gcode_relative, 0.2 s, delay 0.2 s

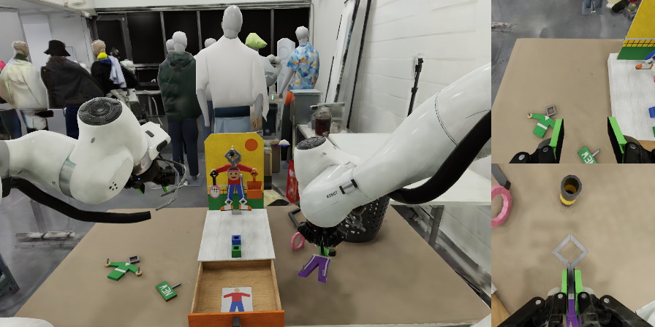R 404 -216 93, 20 -18 -96, -45 -89 7, 9. L 416 241 287, 69 7 -72, 12 -99 2, 52. Camera -309 -14 611, 94 1 -34, 1 -100 -2

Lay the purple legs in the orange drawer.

T1 G91 G1 X-13.8 Y54.1 Z-0.1 A0.5 B-1.7 C-0.3 S0.0
T2 G91 G1 X-0.2 Y36.0 Z-6.6 A-0.9 B4.3 C-1.7 S51.3
